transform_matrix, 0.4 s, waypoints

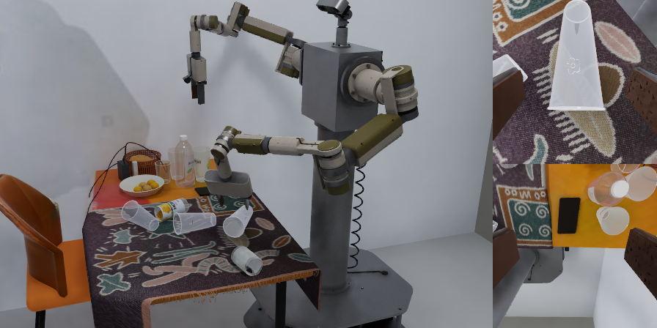R 426 -375 400, -2 -1 -100, 0 -100 1, 84. L 425 69 122, -32 -47 -82, -82 57 0, 84. Camera 990 1738 912, -32 -88 -34, -94 34 0
right matrix: 1.000 -0.003 -0.025 0.426 -0.003 -1.000 -0.014 -0.375 -0.025 0.015 -1.000 0.400; gripper: 0.084
left matrix: -0.468 -0.822 -0.324 0.425 -0.673 0.570 -0.471 0.069 0.572 -0.002 -0.820 0.122; gripper: 0.084

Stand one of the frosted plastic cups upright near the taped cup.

right matrix: 1.000 -0.004 -0.025 0.426 -0.004 -1.000 -0.014 -0.376 -0.025 0.014 -1.000 0.400
left matrix: -0.482 -0.813 -0.326 0.418 -0.666 0.582 -0.467 0.062 0.569 -0.008 -0.822 0.111
